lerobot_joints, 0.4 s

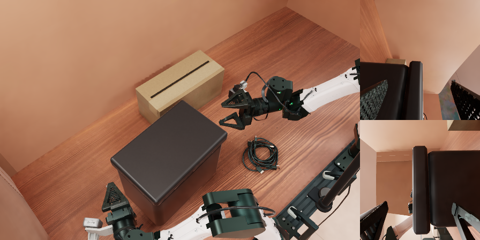R joints 39 104 54 48 -25 91, 356 128 241, 44 90 -2, -3 -1 -100, 91. L joints 61 117 66 66 83 -108, 355 548 245, 93 -37 3, 0 7 100, 91. Camera -32 650 1090, 44 -38 -81, -65 -76 0
{"right_j1.pos": 39.5, "right_j2.pos": 103.5, "right_j3.pos": 53.9, "right_j4.pos": 48.4, "right_j5.pos": -24.8, "right_j6.pos": 90.6, "right_grip.pos": 100, "left_j1.pos": 60.7, "left_j2.pos": 116.9, "left_j3.pos": 65.8, "left_j4.pos": 65.7, "left_j5.pos": 82.5, "left_j6.pos": -108.1, "left_grip.pos": 100}

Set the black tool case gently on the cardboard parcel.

{"right_j1.pos": 40.0, "right_j2.pos": 103.9, "right_j3.pos": 56.3, "right_j4.pos": 48.6, "right_j5.pos": -24.2, "right_j6.pos": 91.0, "right_grip.pos": 100, "left_j1.pos": 60.4, "left_j2.pos": 114.5, "left_j3.pos": 65.7, "left_j4.pos": 60.8, "left_j5.pos": 81.9, "left_j6.pos": -103.8, "left_grip.pos": 100}
